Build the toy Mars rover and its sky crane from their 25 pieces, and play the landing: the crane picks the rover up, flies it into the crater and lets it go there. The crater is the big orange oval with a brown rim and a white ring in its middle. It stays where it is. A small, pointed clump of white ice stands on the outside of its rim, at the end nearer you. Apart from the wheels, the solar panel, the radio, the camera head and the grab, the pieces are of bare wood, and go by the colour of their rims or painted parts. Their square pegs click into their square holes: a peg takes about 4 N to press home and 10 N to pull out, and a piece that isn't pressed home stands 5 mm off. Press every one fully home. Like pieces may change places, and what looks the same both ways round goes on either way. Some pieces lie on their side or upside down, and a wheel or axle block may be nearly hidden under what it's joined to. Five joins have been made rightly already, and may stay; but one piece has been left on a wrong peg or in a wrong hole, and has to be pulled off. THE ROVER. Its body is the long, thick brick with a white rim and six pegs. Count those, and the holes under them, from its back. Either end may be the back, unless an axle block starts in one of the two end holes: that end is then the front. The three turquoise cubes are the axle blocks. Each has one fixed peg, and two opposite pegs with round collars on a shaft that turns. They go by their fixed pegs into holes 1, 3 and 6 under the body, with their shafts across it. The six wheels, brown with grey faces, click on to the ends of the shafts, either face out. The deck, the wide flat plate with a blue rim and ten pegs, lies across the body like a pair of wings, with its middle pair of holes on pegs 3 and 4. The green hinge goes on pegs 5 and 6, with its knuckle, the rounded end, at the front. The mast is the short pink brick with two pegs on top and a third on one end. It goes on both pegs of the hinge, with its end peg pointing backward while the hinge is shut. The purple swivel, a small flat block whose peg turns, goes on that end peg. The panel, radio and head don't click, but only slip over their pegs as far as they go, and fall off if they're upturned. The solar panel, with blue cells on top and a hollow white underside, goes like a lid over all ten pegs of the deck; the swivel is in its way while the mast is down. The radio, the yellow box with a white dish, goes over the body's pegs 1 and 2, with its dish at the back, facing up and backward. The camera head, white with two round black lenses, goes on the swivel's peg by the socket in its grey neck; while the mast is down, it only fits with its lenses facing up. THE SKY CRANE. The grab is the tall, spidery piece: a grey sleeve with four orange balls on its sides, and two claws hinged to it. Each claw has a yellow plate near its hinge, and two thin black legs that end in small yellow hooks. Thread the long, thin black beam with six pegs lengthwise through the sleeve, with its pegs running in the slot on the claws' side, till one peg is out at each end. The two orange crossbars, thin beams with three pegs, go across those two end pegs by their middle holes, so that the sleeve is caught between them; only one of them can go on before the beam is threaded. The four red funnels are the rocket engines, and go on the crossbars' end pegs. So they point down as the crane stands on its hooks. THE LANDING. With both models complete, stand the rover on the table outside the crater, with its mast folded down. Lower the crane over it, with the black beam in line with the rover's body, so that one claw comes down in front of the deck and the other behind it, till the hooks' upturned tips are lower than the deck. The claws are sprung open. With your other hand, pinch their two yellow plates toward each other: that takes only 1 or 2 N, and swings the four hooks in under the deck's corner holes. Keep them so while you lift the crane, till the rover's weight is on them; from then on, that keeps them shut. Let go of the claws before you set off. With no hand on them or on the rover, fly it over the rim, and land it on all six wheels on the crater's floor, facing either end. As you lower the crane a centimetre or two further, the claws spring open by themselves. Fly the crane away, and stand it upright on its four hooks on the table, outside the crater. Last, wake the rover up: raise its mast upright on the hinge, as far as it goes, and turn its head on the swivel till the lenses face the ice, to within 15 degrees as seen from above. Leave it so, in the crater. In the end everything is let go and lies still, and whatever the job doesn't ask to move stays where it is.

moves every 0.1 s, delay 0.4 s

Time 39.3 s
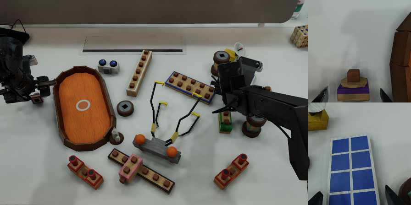C553 R563675395538561570588499452069 L400674385491593537597500523055

R499504501500498501487 L500502502501500500476
R499504501500499500489 L500502501500500500489
R499504500499499500489 L500502500500500500489
R500504500499499500489 L500502500500500500489
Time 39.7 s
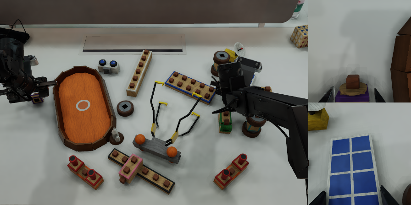C553 R563676396538561570588500453058 L400675386491592538597500523037

R500504500
R500503500
R500503499
R500503499
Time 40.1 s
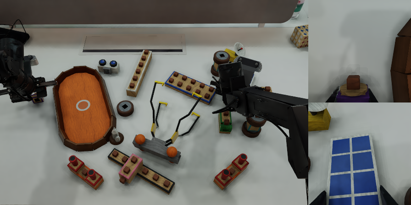C553 R563676397537560571589500454058 L400675386491592538597500523031

R500503499
R500503499
R500503499
R500502499
R500502499
R500502499
R499502499
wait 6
R500489499 L500488499
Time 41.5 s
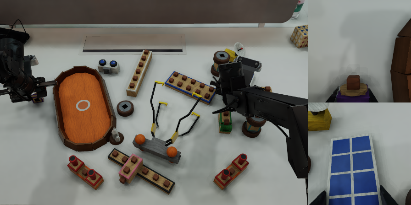C553 R563676397537560571589500454058 L400675386491592538597500523031

R499477499 L500475499
R498456498 L501470493499495499490
R496435500501499500490 L502470487498491498490
R494417504504498499490 L501480472496479497490
R492411504504496499490 L501487461495471496490
R490426501500492499490 L501493446495458497490
R489440499498488498490 L500496437496450498490
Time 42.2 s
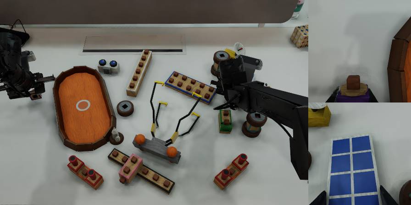C553 R563672395535565568589498455058 L400670385490592537597500526031

R483458500495480498490 L499495434499447501490
R477467501494473499490 L498494436501447503490
R470475503495464499490 L497495447502456505490
R466483503496459499490 L497497457503465505490
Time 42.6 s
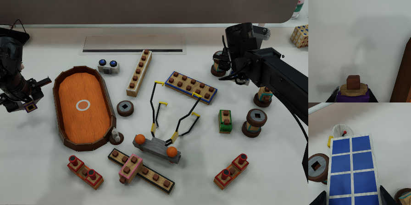C553 R559647397529566570593499462058 L401668370481595525579500561031

R462489503499455500490 L497507474503479504490
R461488503502453501490 L497515486502488503490
R461486504507454503490 L498516496501495502490
R461486503511454504490 L498513499500498502490
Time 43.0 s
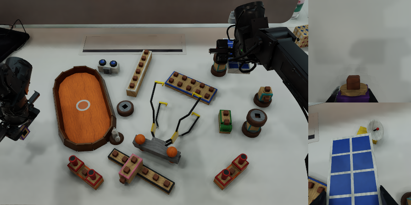C553 R550640397502573568600499498058 L402668348467594510532502595031

R465492502513461504490 L498506499
R470498501513467504490 L498500498
R477512503513476504490
R482523504512482503490
